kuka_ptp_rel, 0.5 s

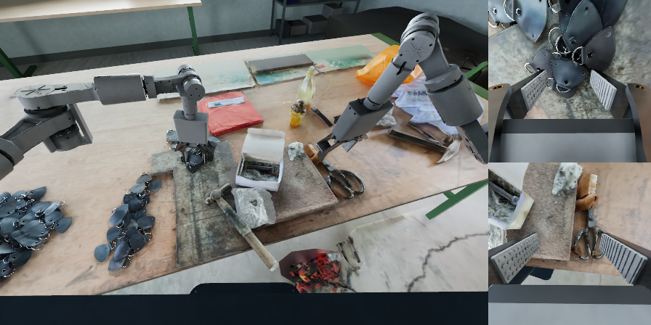R joints -45 64 78 -114 61 122 37, 482 -266 154, 16 7 -98, 38 -93 0, 81. L joints 6 83 -15 -62 -82 88 -64, 565 174 36, 0 11 -99, -5 -99 -11, 64. Torso joints 51. Base. Head 0 50. Camera 61 0 621, 64 0 -77, -1 -100 0

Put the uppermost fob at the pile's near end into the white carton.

L: PTP_REL {A1 0.22, A2 0.16, A3 0.14, A4 0.25, A5 0.14, A6 -0.28, A7 0.09}
L: GRIP(65.9)
